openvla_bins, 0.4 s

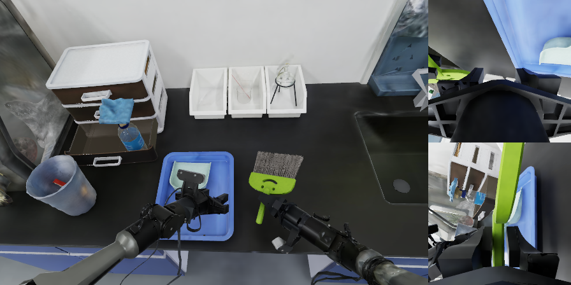R 144 160 725, -66 -37 65, 48 45 75, 16. L 1 154 753, 54 -9 84, -84 -10 53, 50. Camera 852, -9 -58 -81

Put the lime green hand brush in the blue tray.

128 128 128 128 128 128 31 154 136 104 108 132 140 151
